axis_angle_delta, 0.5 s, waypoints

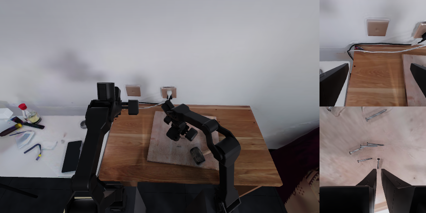R 359 -69 47, 25 -23 -94, 66 75 -1, 7. L 348 235 276, 76 0 -66, 0 -100 0, 86. Camera -118 47 838, 63 1 -77, 2 -100 0

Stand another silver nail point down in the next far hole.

right position: 0.3 -0.1 -1.9; rotation: 0.11 -0.38 -0.92 0.3; gripper: 0.8
left rotation: -0.40 -0.69 0.60 0.1
